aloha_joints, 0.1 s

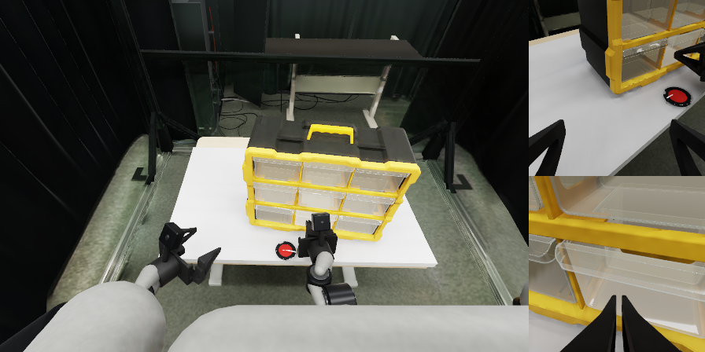R joints 34 2 -11 -100 -13 -6 1, 493 -72 59, 96 13 -26, 13 -99 -1, 4. L joints 41 70 1 -121 35 -21 -17, 394 203 134, 75 -61 -26, -63 -77 0, 84. Torso joints 627. Camera 64 58 704, 70 0 -72, 0 -100 0
[0.707, 1.214, 0.022, -2.119, 0.605, -0.365, -0.291, 0.94, 0.591, 0.031, -0.196, -1.747, -0.221, -0.102, 0.009, 0.05, 0.627]

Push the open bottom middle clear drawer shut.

[0.708, 1.214, 0.022, -2.119, 0.605, -0.365, -0.291, 0.95, 0.682, 0.079, -0.221, -1.844, -0.234, -0.086, 0.025, 0.45, 0.627]
